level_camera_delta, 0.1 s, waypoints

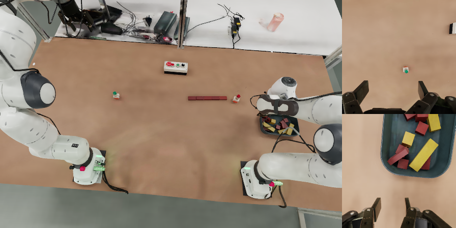R 593 1068 472, 5 100 -2, 1 -2 -100, 47. L -445 695 761, 8 100 -1, 99 -8 -11, 88. Camera 1178, 1 92 39, 100 -2 0

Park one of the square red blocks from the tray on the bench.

R590490470502500495501 L500500500
